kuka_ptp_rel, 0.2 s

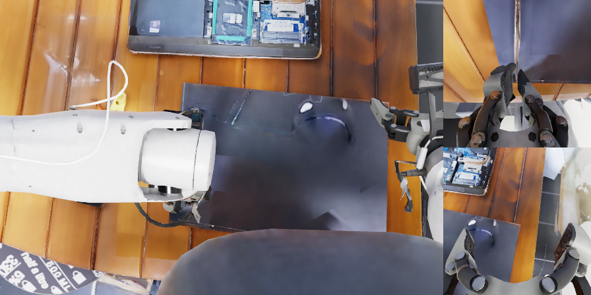R joints -88 -79 92 -127 -78 -3 63, 463 -240 150, 82 12 -56, 16 -99 3, 121. L joints -6 -60 29 -107 -53 57 -25, 302 105 30, -6 0 -100, -5 -100 0, 2. Camera 171 37 953, 23 1 -97, 6 -100 0

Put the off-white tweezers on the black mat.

L: PTP_REL {A1 -2.60, A2 -2.31, A3 4.42, A4 0.70, A5 -5.20, A6 -3.46, A7 3.75}
L: GRIP(0.0)
